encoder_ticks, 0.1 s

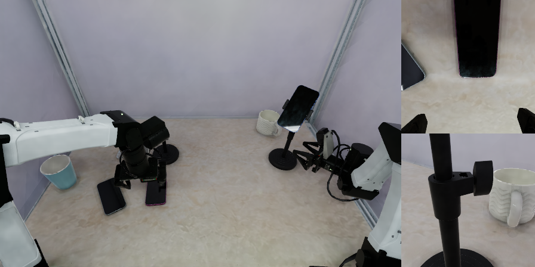R joints -16 118 35 74 -55 -9, 424 -379 95, 77 63 -10, 63 -78 1, 66. L joints -44 99 79 -65 -5 -51, 249 176 117, 11 1 -99, 11 -99 1, 91. Camera -161 5 661, 77 0 -64, -1 -100 0
1870,3391,2445,2885,1422,1950,66,1542,3178,2945,1312,1992,1467,91

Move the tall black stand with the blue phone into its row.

1917,3439,2488,2887,1488,1969,66,1542,3178,2945,1312,1992,1467,92
